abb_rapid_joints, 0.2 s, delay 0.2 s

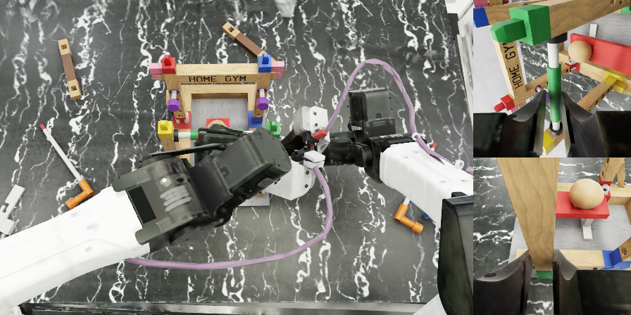R joints 11 105 54 -10 -76 -61, 314 -87 99, -5 98 -21, 100 6 2, 20. L joints -59 98 89 -42 -30 43, 302 -3 226, 70 -20 -69, -71 -4 -71, 14. Camera 61 -27 803, 34 0 -94, 4 -100 2
T_ROB_R: MoveAbsJ [11.3,105.5,54.3,-9.5,-75.5,-60.7], vmax, fine, tool0;
T_ROB_R: g_MoveTo 20.0;
T_ROB_L: MoveAbsJ [-59.4,98.4,88.5,-42.1,-29.8,43.0], vmax, fine, tool0;
T_ROB_L: g_MoveTo 13.5;

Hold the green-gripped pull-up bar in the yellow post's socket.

T_ROB_R: MoveAbsJ [10.4,107.4,54.6,-7.2,-78.5,-59.3], vmax, fine, tool0;
T_ROB_R: g_MoveTo 7.8;
T_ROB_L: g_MoveTo 0.0;
